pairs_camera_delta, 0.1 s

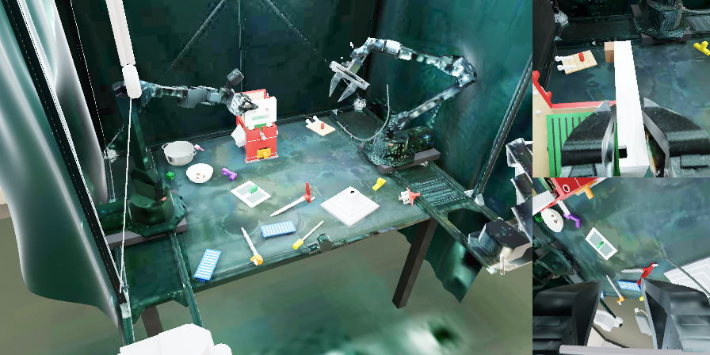R 251 -294 1413, -53 80 28, 85 51 16, 33. L -46 -263 1450, 88 9 47, 33 58 -74, 18. Camera 936, 0 -78 -62

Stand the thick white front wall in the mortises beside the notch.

R: position x=+0 y=+0 z=+0 | L: position x=+0 y=+2 z=+2 rotation rx=-0.1 ry=+0.0 rz=-0.1 grip=-18
